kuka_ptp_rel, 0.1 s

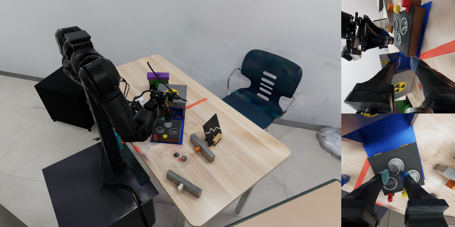R joints 14 24 -37 91 26 -5 -68, 278 -77 81, 29 18 -94, 51 -86 -1, 21. L joints 1 -36 60 85 66 13 4, 209 12 77, 61 -68 -41, -32 26 -91, 22. Camera -124 -718 825, 41 61 -68, 83 -56 0

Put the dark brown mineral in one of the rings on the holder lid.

R: PTP_REL {A1 -0.08, A2 0.03, A3 0.01, A4 -0.20, A5 0.08, A6 0.06, A7 0.22}
R: GRIP(0.0)
